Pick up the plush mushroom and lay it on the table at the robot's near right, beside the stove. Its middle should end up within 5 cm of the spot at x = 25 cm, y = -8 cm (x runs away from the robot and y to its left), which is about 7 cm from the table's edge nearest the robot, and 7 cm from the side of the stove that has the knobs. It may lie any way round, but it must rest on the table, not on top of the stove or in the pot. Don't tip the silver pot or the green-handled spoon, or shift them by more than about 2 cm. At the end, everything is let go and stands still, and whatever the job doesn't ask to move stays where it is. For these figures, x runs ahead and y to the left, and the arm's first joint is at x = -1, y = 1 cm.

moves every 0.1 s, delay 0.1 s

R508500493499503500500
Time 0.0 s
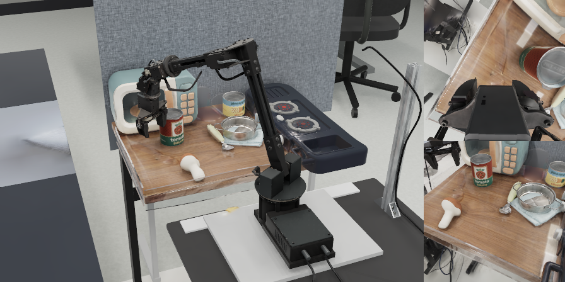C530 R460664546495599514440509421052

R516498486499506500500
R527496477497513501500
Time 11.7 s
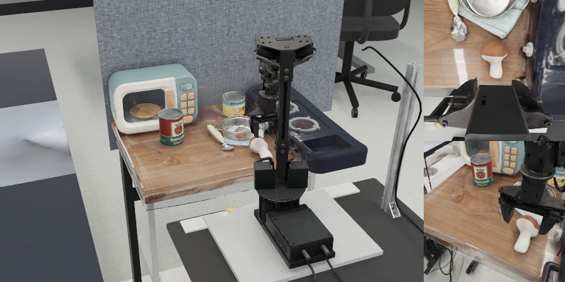C530 R531665543497600505406499466051

done
